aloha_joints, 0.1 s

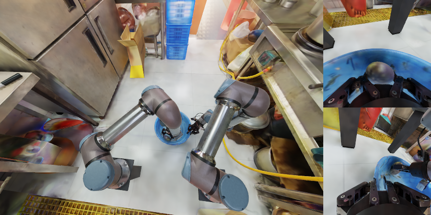R joints 65 -20 104 -126 -72 -18, 380 -216 138, -51 58 -64, 38 82 43, 25. L joints 42 -15 96 -140 -106 337, 326 0 80, -54 18 -82, 34 94 -1, 78. Camera 57 -10 1208, 49 8 -87, 10 -99 -4
[0.728, -0.259, 1.674, -2.436, -1.851, 5.878, 0.89, 1.143, -0.343, 1.815, -2.198, -1.251, -0.311, 0.28]

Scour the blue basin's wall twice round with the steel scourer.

[0.721, -0.265, 1.686, -2.413, -1.774, 5.995, 0.46, 1.144, -0.345, 1.813, -2.203, -1.251, -0.310, 0.00]
